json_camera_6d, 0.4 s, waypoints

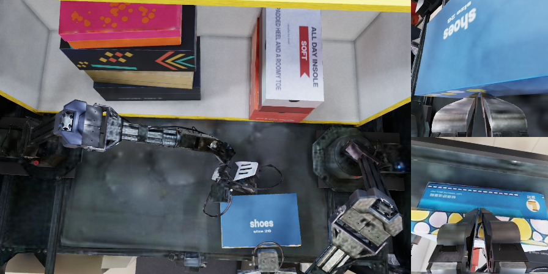R 163 325 874, 5 -44 90, -99 7 9, 0. L 143 164 910, 57 69 45, -74 18 65, 0. Camera 989, 0 -20 -98
{"right": {"position": [0.163, 0.325, 0.874], "rotation": [0.107, 0.895, 0.433, -0.993, 0.074, 0.093], "gripper": 0.000}, "left": {"position": [0.143, 0.164, 0.910], "rotation": [-0.369, 0.704, -0.607, -0.736, 0.179, 0.653], "gripper": 0.000}}

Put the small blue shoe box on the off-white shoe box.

{"right": {"position": [0.152, 0.299, 0.843], "rotation": [0.089, 0.896, 0.435, -0.994, 0.049, 0.102], "gripper": 0.000}, "left": {"position": [0.134, 0.181, 0.873], "rotation": [-0.375, 0.700, -0.608, -0.733, 0.178, 0.657], "gripper": 0.000}}
